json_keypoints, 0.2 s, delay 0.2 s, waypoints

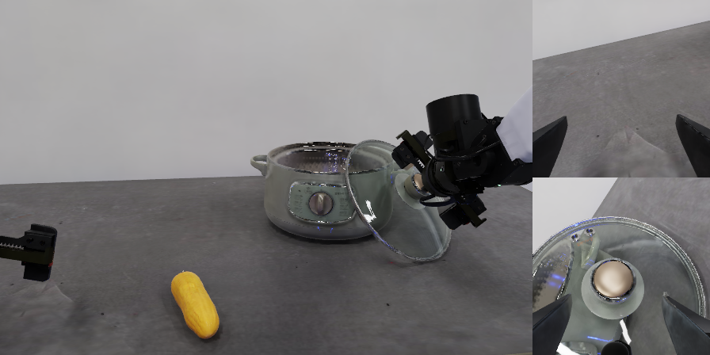R 366 -292 130, 89 -17 -41, -44 -55 -71, 71. L 238 290 127, 97 -6 -24, -10 -98 -17, 88. Camera -335 34 365, 95 -10 -29, -10 -99 0
{"right": {"points": [258.4, -271.5, 179.5, 385.6, -266.9, 162.3, 345.8, -317.2, 97.2]}, "left": {"points": [122.0, 297.4, 155.0, 232.9, 237.2, 117.5, 244.0, 343.2, 136.0]}}

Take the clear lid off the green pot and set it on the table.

{"right": {"points": [300.1, -277.6, 163.9, 426.9, -274.2, 148.0, 389.8, -322.5, 84.7]}, "left": {"points": [122.0, 297.4, 155.0, 232.9, 237.1, 117.4, 244.0, 343.2, 135.9]}}
